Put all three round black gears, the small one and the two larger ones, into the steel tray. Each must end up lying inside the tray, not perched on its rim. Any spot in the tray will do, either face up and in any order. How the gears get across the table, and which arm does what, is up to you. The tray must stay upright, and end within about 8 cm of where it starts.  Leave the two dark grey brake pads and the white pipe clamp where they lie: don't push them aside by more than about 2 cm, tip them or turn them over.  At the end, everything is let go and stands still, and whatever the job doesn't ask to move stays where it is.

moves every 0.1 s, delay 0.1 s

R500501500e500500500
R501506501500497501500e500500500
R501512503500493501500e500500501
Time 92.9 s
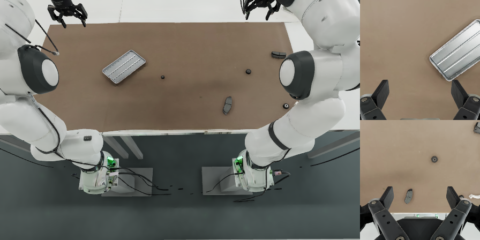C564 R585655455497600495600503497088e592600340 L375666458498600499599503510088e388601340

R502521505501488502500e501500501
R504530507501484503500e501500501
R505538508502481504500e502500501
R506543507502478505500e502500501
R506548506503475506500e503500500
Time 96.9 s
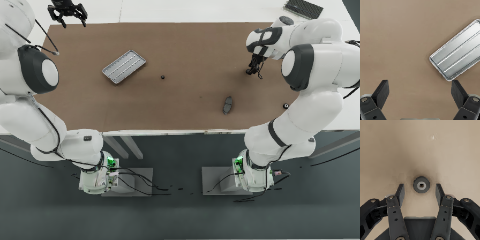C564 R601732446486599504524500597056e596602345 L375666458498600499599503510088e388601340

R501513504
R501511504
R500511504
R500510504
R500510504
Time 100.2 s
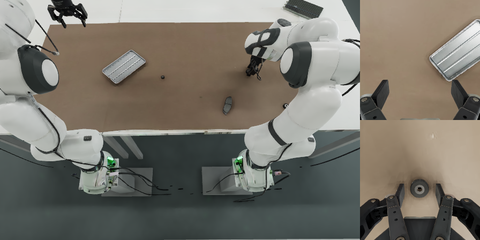C564 R601735447486599503523500597056e596603348 L375666458498600499599503510088e388601340

hold
hold
hold
hold
R501500499500501500460
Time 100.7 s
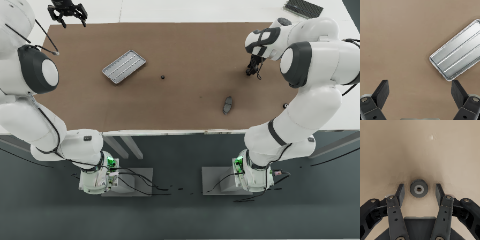C564 R601734447486599503523500597056e596603348 L375666458498600499599503510088e388601340

R501500499500501500460
R501500499500501500460
R501500499500501500461
R500501499500501500471
R500501499500500500471
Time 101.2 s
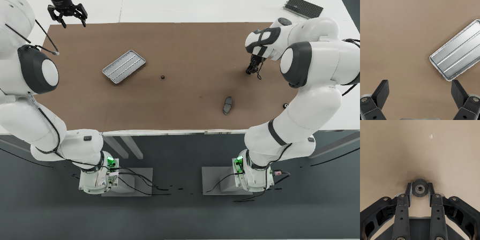C564 R601734447486599503524500597030e596603348 L375666458498600499599503510088e388601340

R500500499500500500471
R499500499
R499500499
R499500499
R499500499
R499500499
R499500499
R499500499
R500500499
R500492500
R500484500
R499473500
R498462501
R483453502501501500490
R468448504502502500490
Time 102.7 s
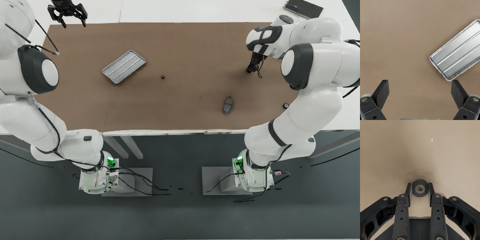C564 R600729447485599503524501597030e596602345 L375666458498600499599503510088e388601340

R457460504502503500490
R451473504502503501490
R452486504
R454495503501503501490
R454498504501503502490
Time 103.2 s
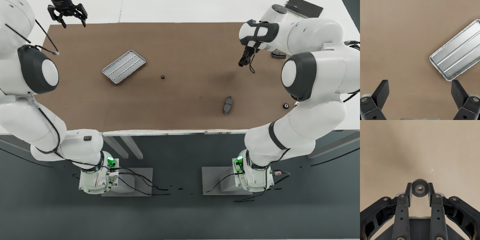C564 R584718447484599505528500596030e593599338 L375666458498600499599503510088e388601340

R454498506502504502490
R452498507503504503490
R451498508503504503490
R450499508503504504490
R449500508503504504490
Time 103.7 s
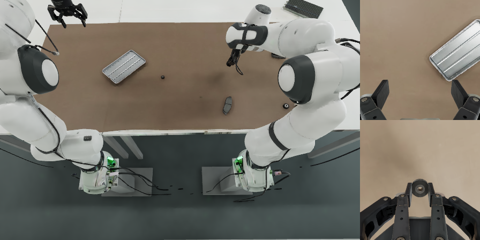C564 R566717447483598506531499595030e590600337 L375666458498600499599503510088e388601340

R448501509502505505490
R447503510502505505490
R447503512502505505490
R446503514502504505490
R445502515502504506490
